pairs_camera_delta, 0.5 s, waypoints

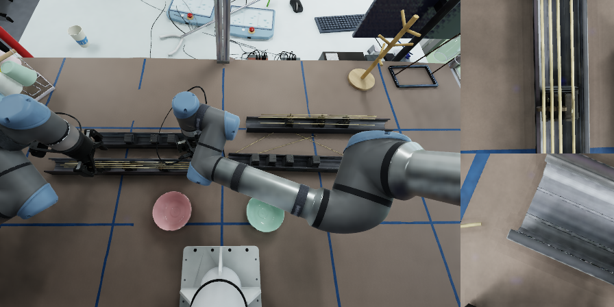R -133 -23 857, -2 37 93, -92 36 -17, 88. L -446 24 715, -3 36 93, 0 -93 36, 80. Camera 808, 2 -37 -93

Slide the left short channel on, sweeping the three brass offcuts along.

R: position x=-1 y=-17 z=+7 rotation rx=+0.6 ry=+2.7 rz=+7.2 grip=-1 | L: position x=-25 y=+2 z=-4 rotation rx=+0.0 ry=+0.0 rz=+0.1
